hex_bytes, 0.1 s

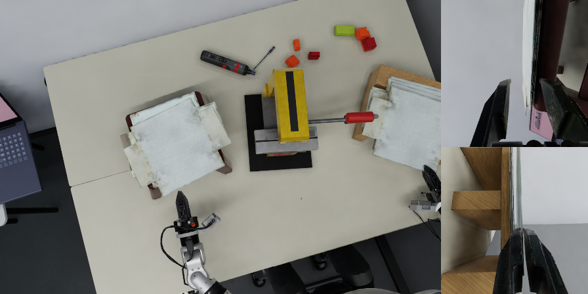R 582 1158 104, -43 -2 90, 1 -100 -2, 2. L -104 1102 29, -21 -2 98, 0 100 2, 32. Camera 1261, 0 99 14, 100 0 0

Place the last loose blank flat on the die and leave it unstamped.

7E580181F800800800FFF7F97F2861800800800AF9
